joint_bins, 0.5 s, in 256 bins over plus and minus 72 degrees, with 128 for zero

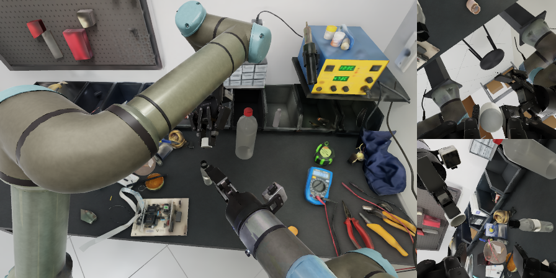R joints 112 -101 152 -210 -79 -108, 341 32 277, 77 52 -38, -17 -41 -90, 64. L joints 59 -55 54 -33 -117 199, 426 61 317, -87 0 -49, -28 -82 50, 31. Camera 77 -3 761, 63 10 -77, 9 -99 -6

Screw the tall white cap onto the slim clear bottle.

103 154 111 165 173 170 186 120 88 183 50 151 40 0
